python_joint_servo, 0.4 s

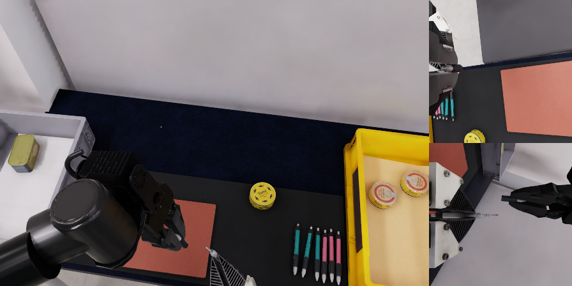R joints 2 -32 61 -82 5 -27 -38, 398 12 201, 86 51 -1, 48 -81 34, 10. L joints -41 36 -54 -115 154 -54 90, 409 93 273, -4 -32 -95, 99 -12 -1, 12. Camera 167 -16 1001, 54 9 -83, 16 -99 0
right.servo_j([0.034, -0.555, 1.073, -1.433, 0.091, -0.474, -0.659])
right.gripper.move(0.010)
left.servo_j([-0.710, 0.634, -0.940, -2.007, 2.686, -0.945, 1.569])
left.gripper.move(0.012)

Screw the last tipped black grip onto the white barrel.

right.servo_j([0.048, -0.572, 1.073, -1.541, 0.089, -0.390, -0.655])
right.gripper.move(0.000)
left.servo_j([-0.795, 0.613, -0.966, -2.075, 2.780, -1.158, 1.535])
left.gripper.move(0.000)
